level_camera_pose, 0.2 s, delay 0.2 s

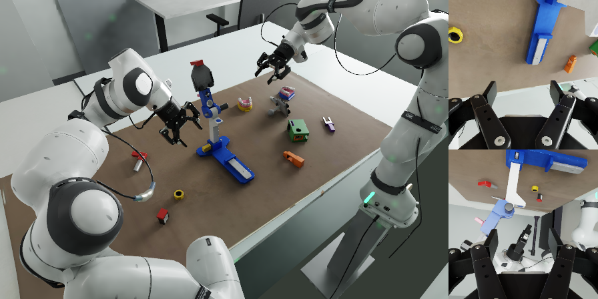R 158 586 1006, -65 49 -58, 71 12 -69, 64. L -106 635 701, 52 86 -2, 62 -36 70, 78. Camera 868, 0 70 71, 100 0 0
R540646501435549442571512431064 L473659425552586498562464570078

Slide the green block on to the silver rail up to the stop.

R557654500449567446582519446087 L473659425552585498562464570078
